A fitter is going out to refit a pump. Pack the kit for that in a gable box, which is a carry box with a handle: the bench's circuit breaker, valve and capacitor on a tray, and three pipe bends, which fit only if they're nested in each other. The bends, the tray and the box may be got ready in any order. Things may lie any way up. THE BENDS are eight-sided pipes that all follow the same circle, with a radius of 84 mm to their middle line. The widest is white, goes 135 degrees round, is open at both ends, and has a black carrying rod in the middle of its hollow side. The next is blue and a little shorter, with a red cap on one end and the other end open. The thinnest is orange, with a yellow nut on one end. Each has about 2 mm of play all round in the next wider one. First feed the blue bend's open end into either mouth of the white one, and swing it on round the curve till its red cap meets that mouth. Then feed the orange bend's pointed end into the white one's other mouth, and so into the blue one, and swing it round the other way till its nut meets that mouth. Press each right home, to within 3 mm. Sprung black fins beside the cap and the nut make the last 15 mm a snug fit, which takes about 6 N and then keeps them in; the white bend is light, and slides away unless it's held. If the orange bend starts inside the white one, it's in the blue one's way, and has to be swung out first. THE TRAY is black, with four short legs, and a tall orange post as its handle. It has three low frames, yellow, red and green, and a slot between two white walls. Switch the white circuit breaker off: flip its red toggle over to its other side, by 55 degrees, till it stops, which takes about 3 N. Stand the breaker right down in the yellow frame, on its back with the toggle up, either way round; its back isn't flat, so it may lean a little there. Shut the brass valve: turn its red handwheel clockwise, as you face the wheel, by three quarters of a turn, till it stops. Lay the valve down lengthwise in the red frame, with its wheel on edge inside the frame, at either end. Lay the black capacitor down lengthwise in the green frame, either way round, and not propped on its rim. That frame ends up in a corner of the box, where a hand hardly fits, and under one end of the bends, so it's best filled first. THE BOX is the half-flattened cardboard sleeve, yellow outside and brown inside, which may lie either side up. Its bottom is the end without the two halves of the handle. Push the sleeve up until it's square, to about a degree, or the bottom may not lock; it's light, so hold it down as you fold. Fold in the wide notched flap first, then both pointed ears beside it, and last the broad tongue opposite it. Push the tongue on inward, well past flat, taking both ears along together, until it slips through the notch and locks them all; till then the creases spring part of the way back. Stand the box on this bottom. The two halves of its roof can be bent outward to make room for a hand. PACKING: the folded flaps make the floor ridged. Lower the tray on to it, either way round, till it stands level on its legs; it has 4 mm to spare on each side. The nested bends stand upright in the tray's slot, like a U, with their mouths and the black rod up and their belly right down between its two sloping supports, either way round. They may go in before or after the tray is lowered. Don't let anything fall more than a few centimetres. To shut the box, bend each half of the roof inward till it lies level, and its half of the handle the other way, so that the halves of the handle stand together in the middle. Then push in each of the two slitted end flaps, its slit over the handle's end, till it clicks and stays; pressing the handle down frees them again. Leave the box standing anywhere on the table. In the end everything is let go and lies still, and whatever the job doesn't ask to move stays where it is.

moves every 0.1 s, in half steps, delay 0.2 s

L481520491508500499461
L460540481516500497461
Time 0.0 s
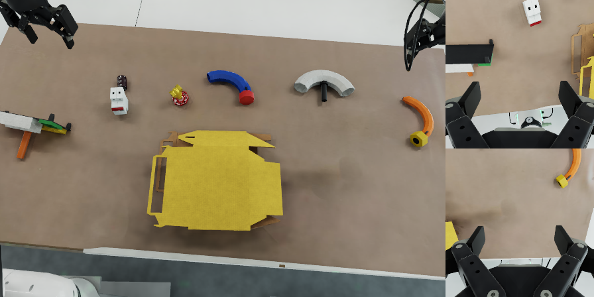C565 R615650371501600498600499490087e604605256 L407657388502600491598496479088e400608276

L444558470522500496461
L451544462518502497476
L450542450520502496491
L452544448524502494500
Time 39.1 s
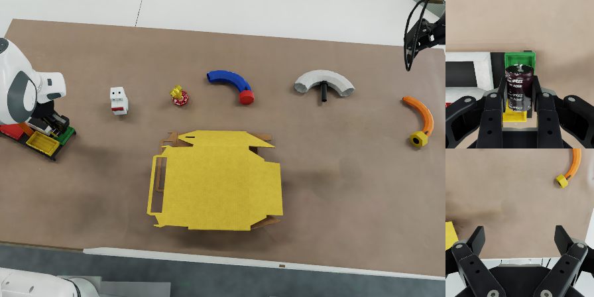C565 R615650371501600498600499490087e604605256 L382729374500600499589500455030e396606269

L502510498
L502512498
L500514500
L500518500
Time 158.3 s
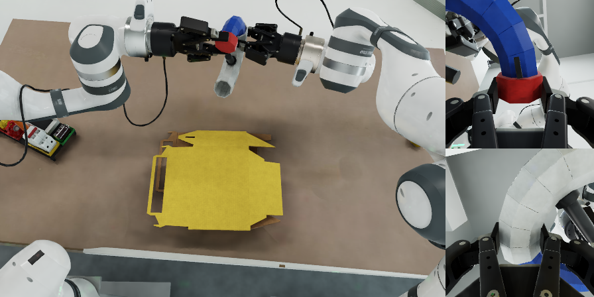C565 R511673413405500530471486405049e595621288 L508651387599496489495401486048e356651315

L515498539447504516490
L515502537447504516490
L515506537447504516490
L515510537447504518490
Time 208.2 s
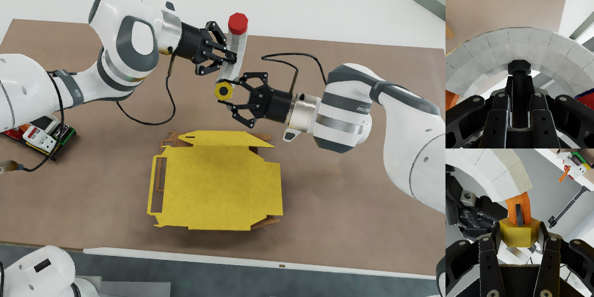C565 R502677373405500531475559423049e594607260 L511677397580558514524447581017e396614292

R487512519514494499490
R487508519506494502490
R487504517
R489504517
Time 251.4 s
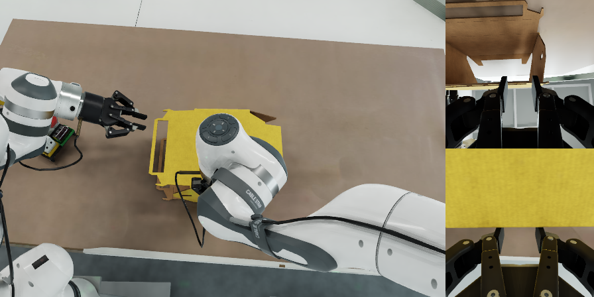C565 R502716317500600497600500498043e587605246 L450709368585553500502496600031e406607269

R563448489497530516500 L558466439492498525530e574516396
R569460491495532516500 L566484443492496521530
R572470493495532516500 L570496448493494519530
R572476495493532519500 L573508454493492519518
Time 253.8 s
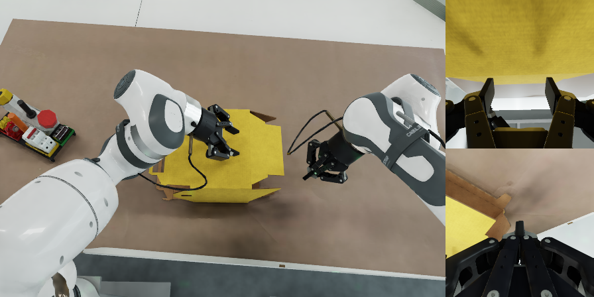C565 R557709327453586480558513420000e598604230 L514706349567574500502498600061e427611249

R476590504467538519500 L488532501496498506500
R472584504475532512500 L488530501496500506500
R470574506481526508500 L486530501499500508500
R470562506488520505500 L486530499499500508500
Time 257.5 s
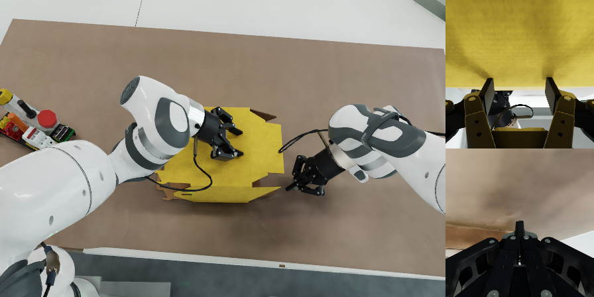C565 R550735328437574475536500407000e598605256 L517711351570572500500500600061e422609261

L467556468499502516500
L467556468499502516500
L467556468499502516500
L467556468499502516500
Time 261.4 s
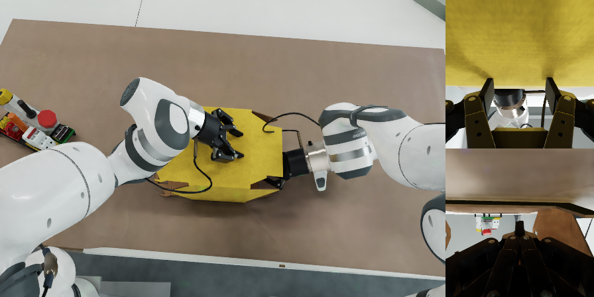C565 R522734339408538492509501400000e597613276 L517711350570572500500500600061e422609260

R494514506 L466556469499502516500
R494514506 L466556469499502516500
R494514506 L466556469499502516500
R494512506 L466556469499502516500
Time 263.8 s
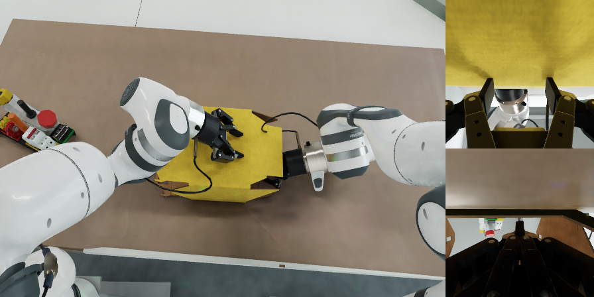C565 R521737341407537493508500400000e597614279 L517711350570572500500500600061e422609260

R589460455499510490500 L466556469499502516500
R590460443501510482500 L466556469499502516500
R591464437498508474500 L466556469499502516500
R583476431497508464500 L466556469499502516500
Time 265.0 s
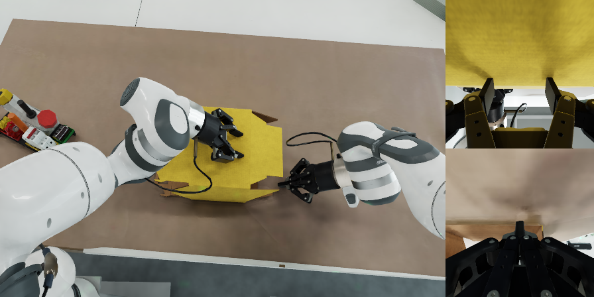C565 R545736331425566505495502400000e597604249 L517711350570572500500500600061e422609260

R512508473495500482500 L466556469499502516500
R510508477497500486500 L466556469499502516500
R511508481497502490500 L466556469499502516500
R511508481497502492500 L466556469499502516500
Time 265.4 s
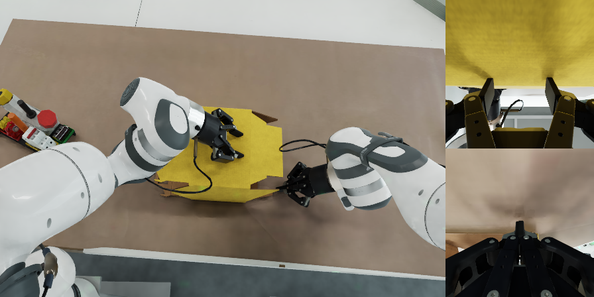C565 R544738329430571504495501400000e596604247 L517711350570572500500500600061e422609260

R509508483496502494500 L466556469499502516500
R509510485496502496500 L466556469499502516500
R507508487 L466556469499502516500
R507506489 L466556469499502516500
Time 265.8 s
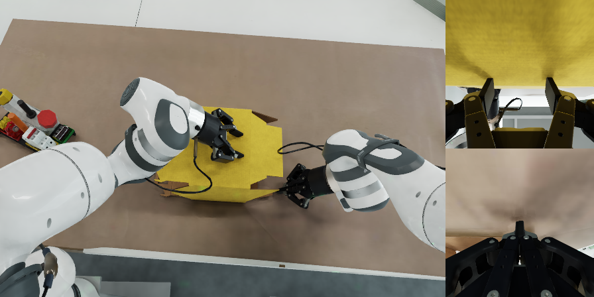C565 R544740328431573504495501400000e596604247 L517711350570572500500500600061e422609260

R507506489 L466556469499502516500
R507504491 L466556469499502516500
R507504491 L466556469499502516500
R507504491 L466556469499502516500
R507504491 L466556469499502516500
R507504491 L466556469499502516500
R507504491 L466556469499502516500
R506502494 L466556469499502516500
R504500494 L466556469499502516500
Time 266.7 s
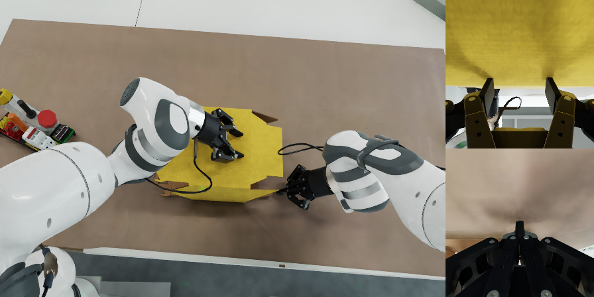C565 R545740327432573504495501400000e596604247 L517711350570572500500500600061e422609260

R502498496 L466556469499502516500
R502498496 L466556469499502516500
R502496498 L466556469499502516500
R502496498 L466556469499502516500
R502496498 L466556469499502516500
R502496498 L466556469499502516500
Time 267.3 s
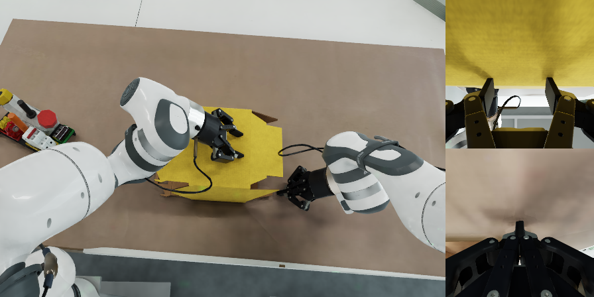C565 R545741327432573504495500400000e596604247 L517711350570572500500500600061e422609260

R502496498 L466556469499502516500
R502496498 L466556469499502516500
R502496498 L466556469499502516500
R502496498 L466556469499502516500
R502496498 L466556469499502516500
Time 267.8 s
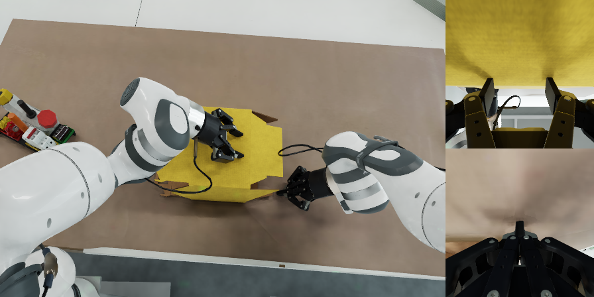C565 R545741327432573504494500400000e596604247 L517711350570572500500500600061e422609260

R502496500 L466556469499502516500
R502496500 L466556469499502516500
R502496500 L466556469499502516500
L466556469499502516500
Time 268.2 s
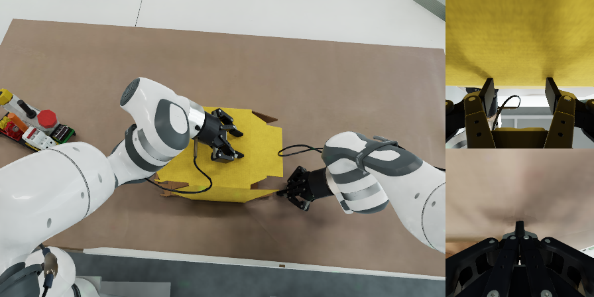C565 R545741327432574503495500400000e596604247 L517711350570572500500500600061e422609260

L466556469499502516500
L466556469499502516500
L466556469499502516500
L466556469499502516500
L466556469499502516500
L466556469499502516500
L466556469499502516500
L466556469499502516500
L466556469499502516500
R496502500 L466556469499502516500
R492504501 L466556469499502516500
R490504503 L466556469499502516500
R488506505 L466556469499502516500
R485506507 L466556469499502516500
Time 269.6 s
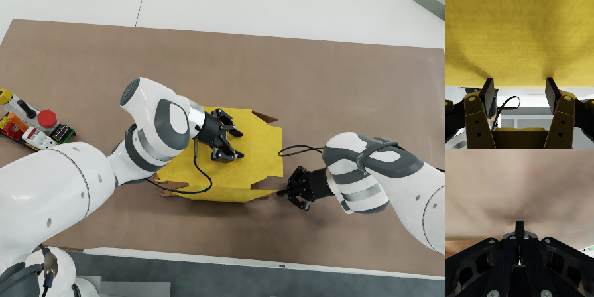C565 R545741326433574503495500400000e596604246 L517711350570572500500500600061e422609260

R481506508 L466556469499502516500
R475506510 L466556469499502516500
R471506510 L466556469499502516500
R469506512 L466556469499502516500
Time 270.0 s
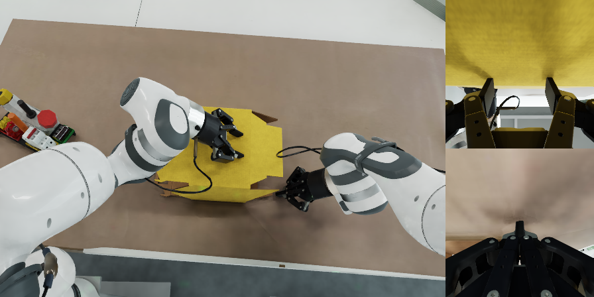C565 R544741326433574503496500400000e596604246 L517711350570572500500500600061e422609260

R465506517 L466556469499502516500
R469496516501504508500 L466556469499502516500
R475488516501504514500 L466556469499502516500
R473482516502504522500 L466556469499502516500
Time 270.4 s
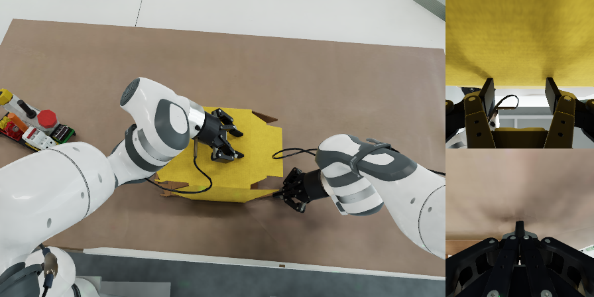C565 R542741325433574502497500400000e595604246 L517711350570572500500500600061e422609260

R469474514502504528500 L466556469499502516500
R467474517505498534500 L466556469499502516500
R467474519505492538500 L466556469499502516500
R467480521505488538500 L466556469499502516500
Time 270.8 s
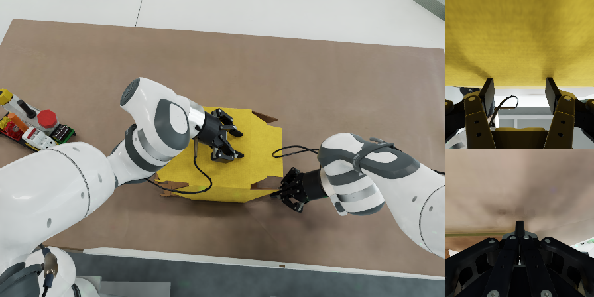C565 R539739324428570502496498400000e596604246 L517711350570572500500500600061e422609260

R468488525505488536500 L466556469499502516500
R470498528502490532500 L466556469499502516500
R468504531502488530500 L466556469499502516500
R468506533502486528500 L466556469499502516500
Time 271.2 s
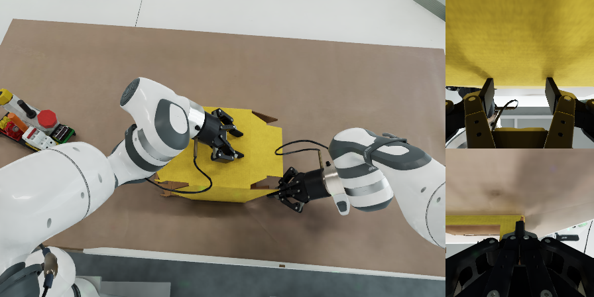C565 R536734323419559497502499400000e597604249 L517711350570572500500500600061e422609260

R470506532502484526500 L466556469499502516500
R478508532502488520500 L466556469499502516500
R486510531503494514500 L466556469499502516500
R492510527503496512500 L466556469499502516500
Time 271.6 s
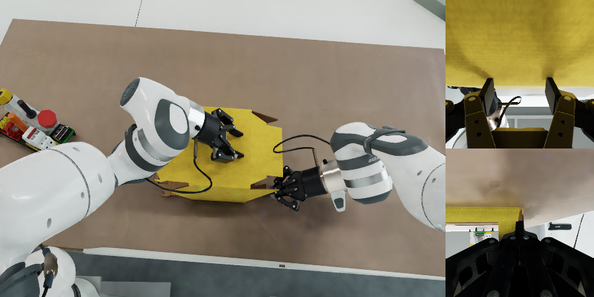C565 R532733323414550492509498400000e597606256 L517711350570572500500500600061e422609260

R496508522505498510500 L466556469499502516500
R498506520505498508500 L466556469499502516500
R498506520505498508500 L466556469499502516500
R498506520505498508500 L466556469499502516500
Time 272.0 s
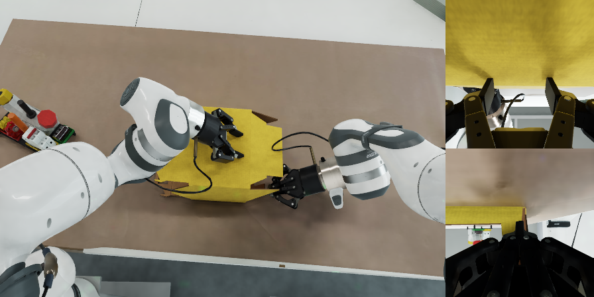C565 R531734324413548490510498401000e597606260 L517711350570572500500500600061e422609260

R498506520505498508500 L466556469499502516500
R498506520503498508500 L466556469499502516500
R498506520503498508500 L466556469499502516500
R497508518502498506500 L466556469499502516500
R497508516502498506500 L466556469499502516500
R497508512 L466556469499502516500
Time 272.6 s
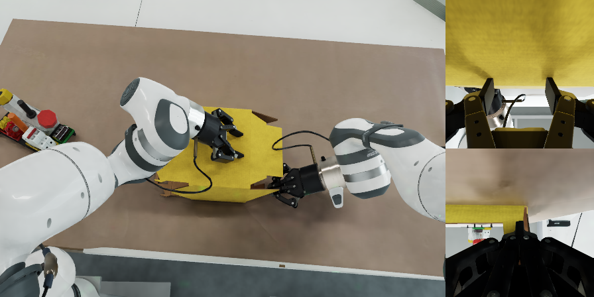C565 R531733325412547490511499401000e597607260 L517711350570572500500500600061e422609260

R497508512 L466556469499502516500
R497508512 L466556469499502516500
R497508512 L466556469499502516500
R497508512 L466556469499502516500
R497508512 L466556469499502516500
R497508510 L466556469499502516500
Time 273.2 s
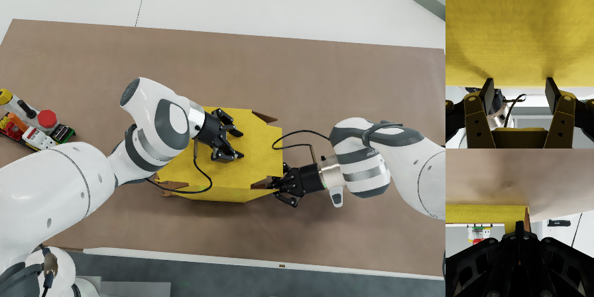C565 R531733326412547490511499401000e597607261 L517711350570572500500500600061e422609260

R499508508 L466556469499502516500
R498506504 L466556469499502516500
L466556469499502516500
L466556469499502516500
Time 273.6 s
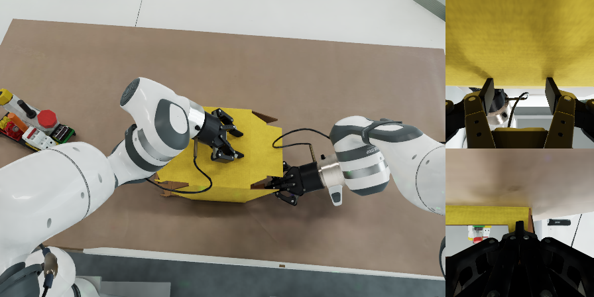C565 R531734327411545490511500401000e598608264 L517711350570572500500500600061e422609260

L466556469499502516500
L466556469499502516500
R488496499498492506500 L466556469499502516500
R480496500499484514500 L466556469499502516500
R472500502497476516500 L466556469499502516500
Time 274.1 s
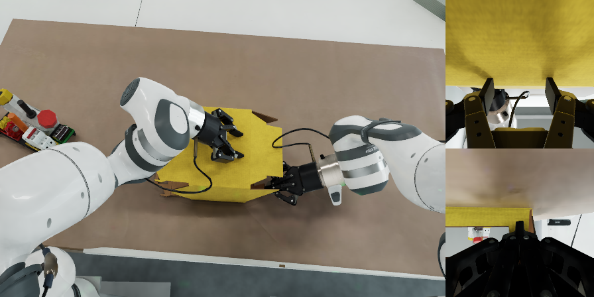C565 R530734327411545489512500401000e598608265 L517711350570572500500500600061e422609260

R468506506495474518500 L466556469499502516500
R465514509495476514500 L466556469499502516500
R463518511495478510500 L466556469499502516500
R463520509497480508500 L466556469499502516500
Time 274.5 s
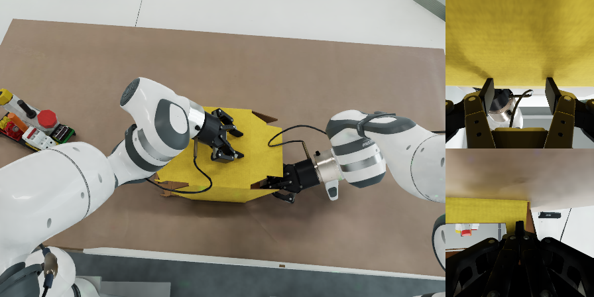C565 R528733326410539481521501402000e598610269 L517711350570572500500500600061e422609260

R461516509496482506500 L466556469499502516500
R460516507498484504500 L466556469499502516500
R460518507498484502500 L466556469499502516500
R468516504500488500500 L466556469499502516500
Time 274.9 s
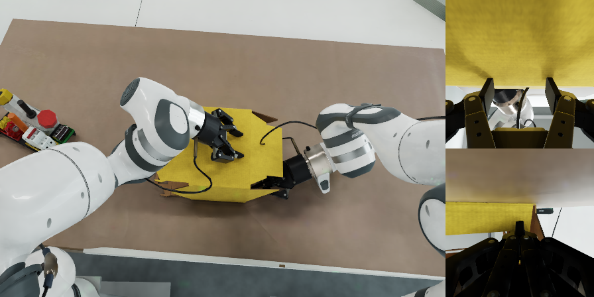C565 R523735328410533471531500405000e598614280 L517711350570572500500500600061e422609260

R476514502500492500500 L466556469499502516500
R508506499498502498500 L466556469499502516500
R538502495498512498500 L466556469499502516500
R566496493498522500500 L466556469499502516500
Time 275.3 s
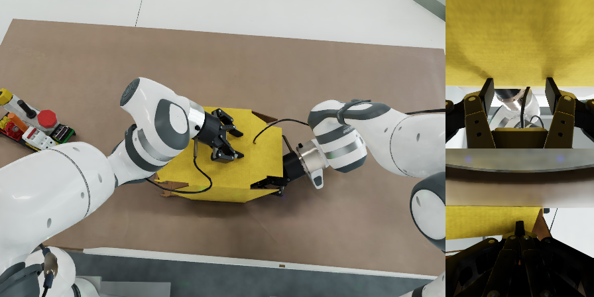C565 R520736329411532467536501407000e598617284 L517711350570572500500500600061e422609260

R585488487498528500500 L466556469499502516500
R593472477500540504500 L466556469499502516500
R592458471500548506500 L466556469499502516500
R564460469502538504500 L466556469499502516500
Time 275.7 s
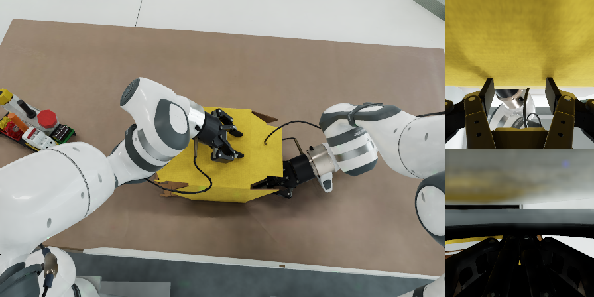C565 R528737329409531473528499404000e600616282 L517711350570572500500500600061e422609260

R544458446502538504500 L466556469499502516500
R527456432500540506500 L466556469499502516500
R498458424501536508500 L466556469499502516500
R478458423501532508500 L466556469499502516500
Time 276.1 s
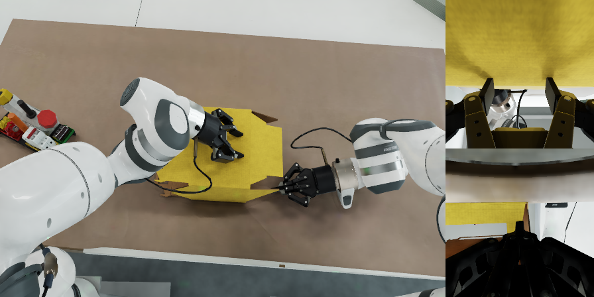C565 R539734326404527490510499401000e603611273 L517711350570572500500500600061e422609260

R456464451502522504500 L466556469499502516500
R438472477502514500500 L466556469499502516500
R449480492502506498500 L466556469499502516500
R470492496502504494500 L466556469499502516500
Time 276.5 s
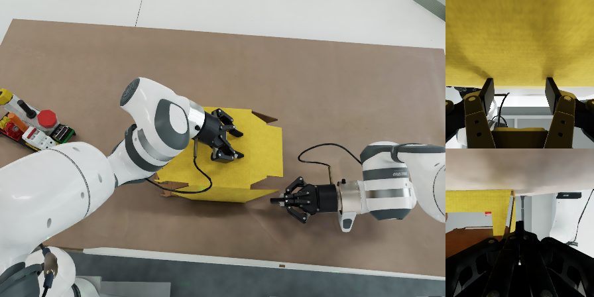C565 R536729318402522503496499400000e601607263 L517711350570572500500500600061e422609260

R491498519500506494500 L466556469499502516500
R505500544500508494500 L466556469499502516500
R497498562500506496500 L466556469499502516500
R489500571498506496500 L466556469499502516500
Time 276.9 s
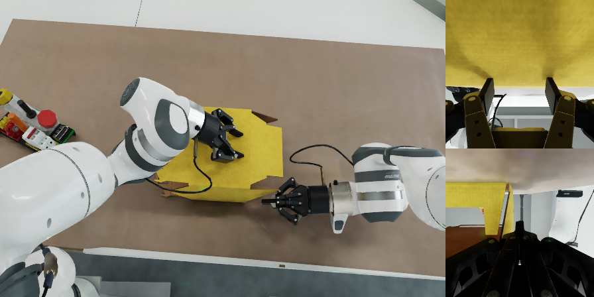C565 R531727317402522503497501400000e599606260 L517711350570572500500500600061e422609260

R473506568494506496500 L466556469499502516500
R459512561494506496500 L466556469499502516500
R439514547492504497500 L466556469499502516500
R428514534492504497500 L466556469499502516500
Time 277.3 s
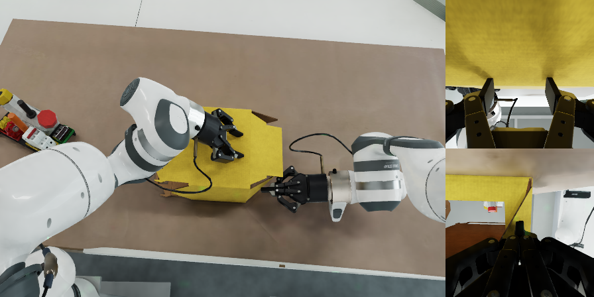C565 R530726326403522505496503400000e599607262 L517711350570572500500500600061e422609260

R443514520492504497500 L466556469499502516500
R463512513494504496500 L466556469499502516500
R509512515494504496500 L466556469499502516500
R548512520494506496500 L466556469499502516500
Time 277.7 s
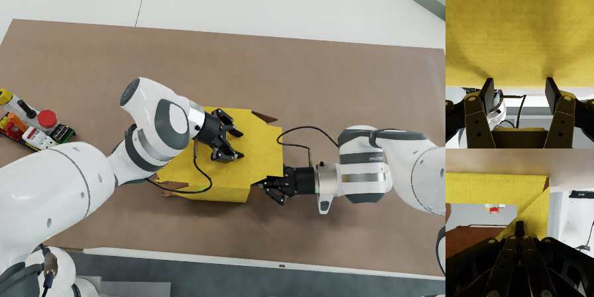C565 R522726330403522504496503400000e598608266 L517711350570572500500500600061e422609260

R560512522494506496500 L466556469499502516500
R578510528494504498500 L466556469499502516500
R583506532492502501500 L466556469499502516500
R573506531492502501500 L466556469499502516500
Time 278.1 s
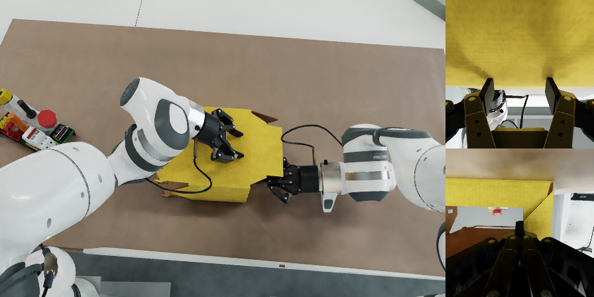C565 R527727332403524506495503400000e599609267 L517711350570572500500500600061e422609260

R554506552492502501500 L466556469499502516500
R535508570492500501500 L466556469499502516500
R522508575492498501500 L466556469499502516500
R513508585492498501500 L466556469499502516500
